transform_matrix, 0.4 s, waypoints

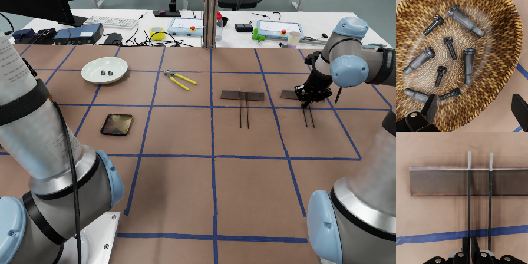R 546 -362 28, 13 -1 -99, -8 -100 0, 7. L 475 654 113, 0 0 -100, 67 -74 0, 88. Camera -90 41 591, 65 1 -76, 2 -100 1
right matrix: 0.988 -0.085 0.129 0.546 -0.085 -0.996 -0.008 -0.362 0.129 -0.003 -0.992 0.028; gripper: 0.007
left matrix: 0.738 0.675 0.001 0.475 0.675 -0.738 0.000 0.654 0.000 0.001 -1.000 0.113; gripper: 0.088

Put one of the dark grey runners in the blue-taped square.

right matrix: 0.988 -0.085 0.129 0.545 -0.085 -0.996 -0.008 -0.361 0.129 -0.003 -0.992 0.092; gripper: 0.017
left matrix: 0.738 0.675 0.001 0.475 0.675 -0.738 0.000 0.654 0.001 0.001 -1.000 0.113; gripper: 0.089
